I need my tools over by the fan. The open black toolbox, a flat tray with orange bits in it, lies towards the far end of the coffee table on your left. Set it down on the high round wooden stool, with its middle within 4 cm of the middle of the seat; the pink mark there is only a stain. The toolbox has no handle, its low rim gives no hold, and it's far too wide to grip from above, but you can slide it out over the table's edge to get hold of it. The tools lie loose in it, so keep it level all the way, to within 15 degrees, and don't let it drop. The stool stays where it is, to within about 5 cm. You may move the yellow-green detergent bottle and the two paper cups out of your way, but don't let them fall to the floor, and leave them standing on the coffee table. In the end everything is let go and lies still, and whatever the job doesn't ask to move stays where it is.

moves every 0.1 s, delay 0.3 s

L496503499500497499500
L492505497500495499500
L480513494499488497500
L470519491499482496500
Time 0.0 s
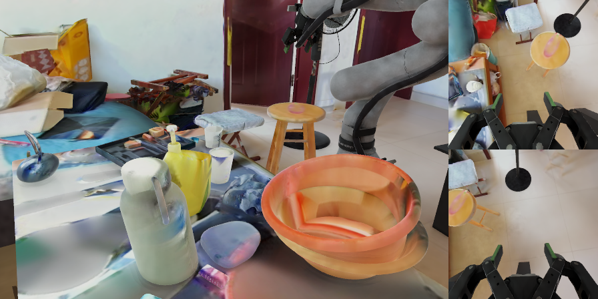C523 R736557692482588544594502535091e778512547 L569555623479587545593503537091e643513491

L462523490499477495500
L457526489499475495500
L467519493499480497500
L467520493499480497500
L466520493499478497500
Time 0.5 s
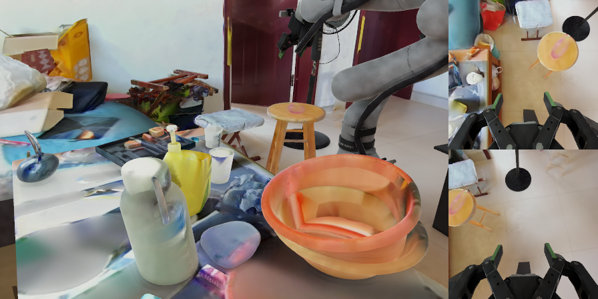C523 R736557692482588544594502535091e778512547 L561560619477589540586499552091e646510496

L472516495499482499500
L468518493498481498500
L465520492498479498500
L470515494498482499500
L467517493497480498500
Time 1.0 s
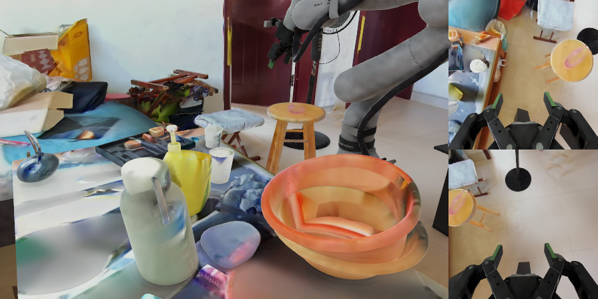C523 R736557692482588544594502535091e778512547 L550568616474590534571495570091e647503505

L464518493497478498500
L469512496498482499500
L465514495498481498500
L462516495498479497500
L468512496498483498500
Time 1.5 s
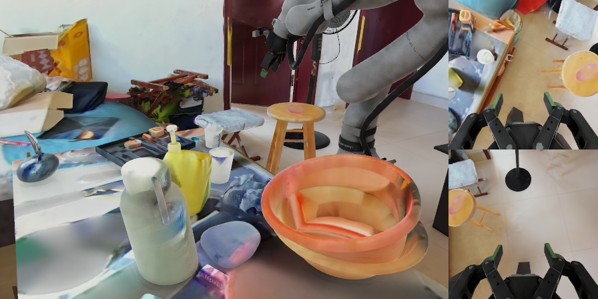C523 R736557692482588544594502535091e778512547 L540576611471592525552493585091e646497516

L464515496497481498500
L462517495497479497500
L468513497498483498500
L464515496498482498500
L461517495498479498500
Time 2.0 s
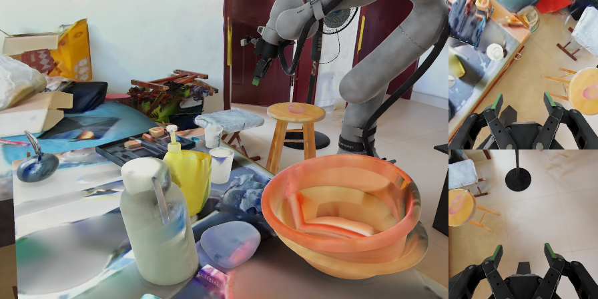C523 R736557692482588544594502535091e778512547 L530583608471594517532492594091e640491527

L467513497498483499500
L464516497498481498500
L461518496498479497500
L467514497498483498500
L463516496498482498500
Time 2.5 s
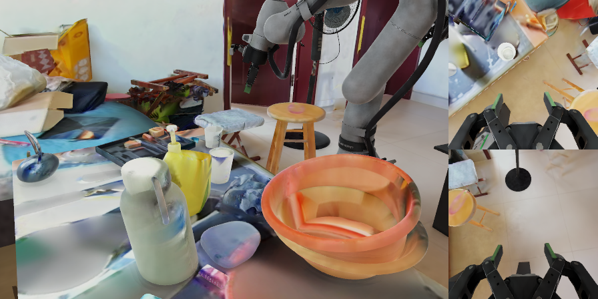C523 R736557692482588544594502535091e778512547 L519590604473596509509493599091e630487537

L460518496498480498500
L466514498498483499500
L464516497498482498500
L464516497498482497500
L467514497498483498500
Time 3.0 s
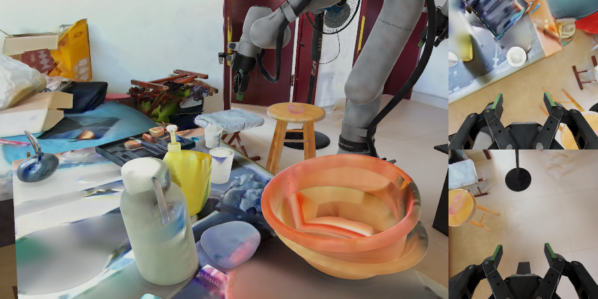C523 R736557692482588544594502535091e778512547 L509596600477597502486495599091e618485546

L469513497498484498500
L473511497497486498500
L477508497497488498500
L481505497497490498500
L484503497497491498500
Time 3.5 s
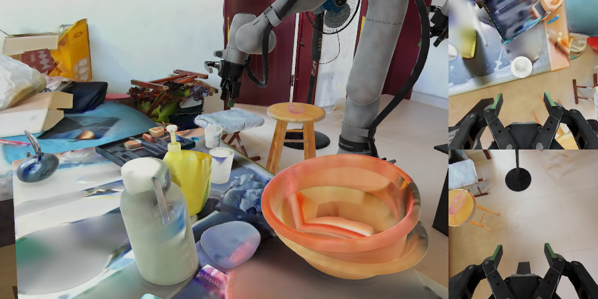C523 R736557692482588544594502535091e778512547 L499603598480598497467496594091e606486551

L486501497498493499500
L487501497498493499500
L488501496498493499500
L488501496497493499500
L489500497497494499500
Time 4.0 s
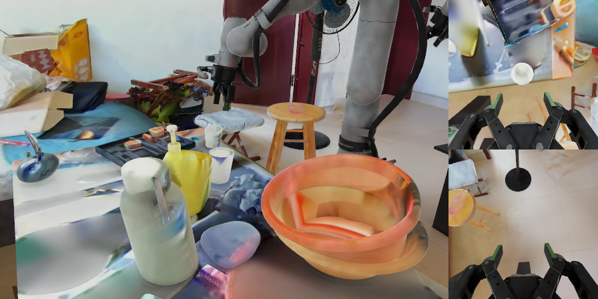C523 R736557692482588544594502535091e778512547 L494607597483598495457497590091e598487554

L491498497497496499500
L493497498498497500500
L495496497
L496495497
L496495497
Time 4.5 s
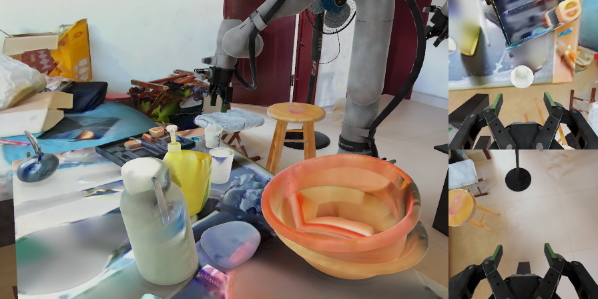C523 R736557692482588544594502535091e778512547 L491608597485599493452499588091e595488555

L497495497
L497495497
L497495497
L497495497
L497495497
L497496498
L498497498
L499498499
hold
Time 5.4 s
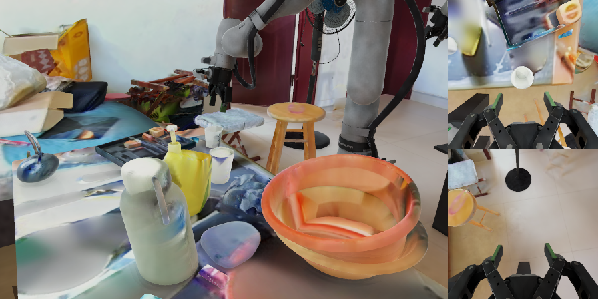C523 R736557692482588544594502535091e778512547 L490608596485599493451499587091e595488555

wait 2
L499504499
L499508499
L497520498
L496530498
L493540498
L492545499
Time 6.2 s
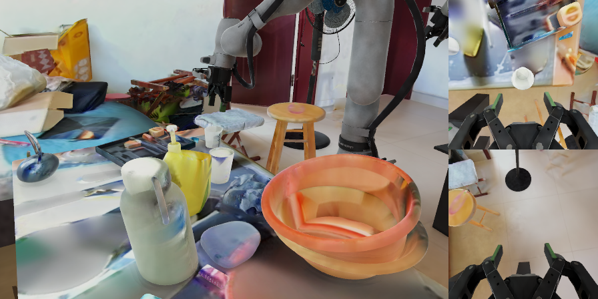C523 R736557692482588544594502535091e778512547 L490608595485599491450500587091e594488555

L493536500
L494533500
L495528501
L495520501
L495519501
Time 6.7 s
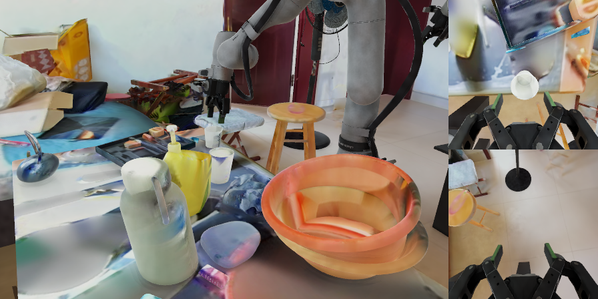C523 R736557692482588544594502535091e778512547 L489620594487599490450502587091e587491558

L496517502
L496516502
L496515502
L496514502
L496512503
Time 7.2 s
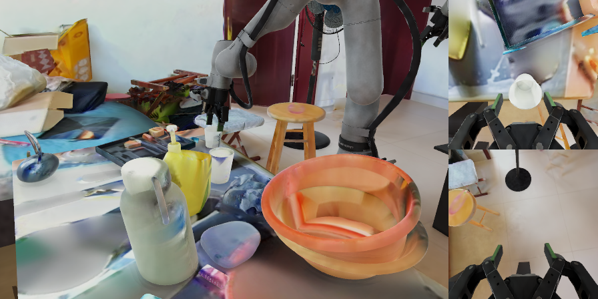C523 R736557692482588544594502535091e778512547 L488628593487599490450502587091e582493559

L496512503
L496510503
L495510503
L496507504501501502460
L496505504501501502460
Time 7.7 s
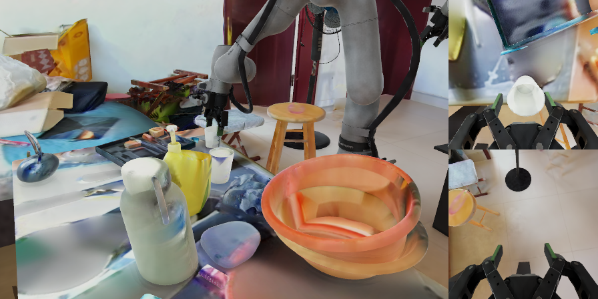C523 R736557692482588544594502535091e778512547 L487632592487599490450502587091e579495560

L496503504502501502460
L496502505502500502460
L497502504502500502460
L497502504502500502460
L497502504502501502460
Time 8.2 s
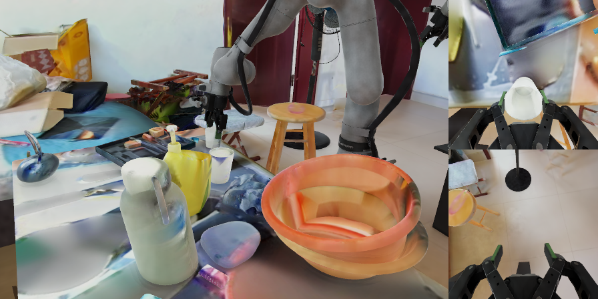C523 R736557692482588544594502535091e778512547 L487634592487599490450502587074e578496561

L497502504
L497502504
L497502504
L497502504
L499502503
L500503503
L501503502
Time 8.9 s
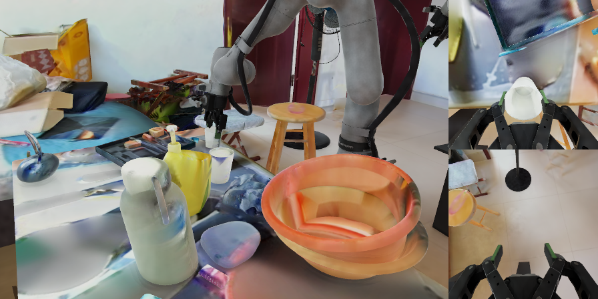C523 R736557692482588544594502535091e778512547 L486633592486599490450502587073e578496561

L502503502
L502503502
L502503501
L502503501
L502503501
L502503501
L502503501
L503503501
L503503501
L503503501
L503498501
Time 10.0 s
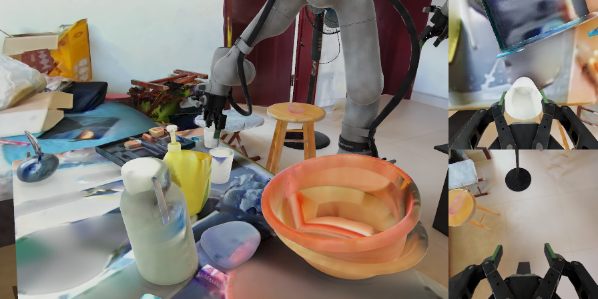C523 R736557692482588544594502535091e778512547 L485633593485598491451500587073e578495561

L503493501
L503479500
L503466499
L508460489
L515458478
L524467464
L531476454500499497490
L532484455500499497490
L533488455500499497490
L532488456
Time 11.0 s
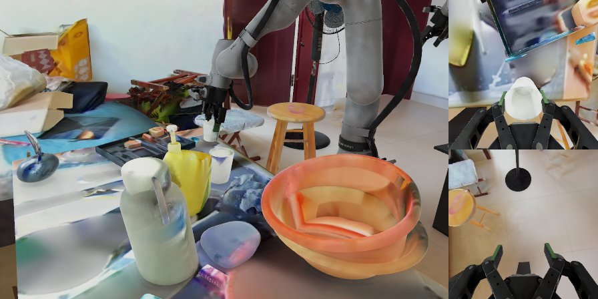C523 R736557692482588544593502535091e778512547 L486625589482598491452499588073e584492558

L529489461
L528488459
L528488458
L526489461
L527489460
